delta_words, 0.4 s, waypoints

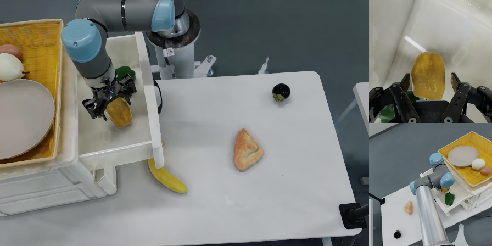R -228 769 445, 0 100 0, -80 0 -60, 77. Camera 984, -4 89 46, 100 4 0

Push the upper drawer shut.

R right 47 up 117 away 25 tipaway 1 ccw 15 tipleft 9 close 10
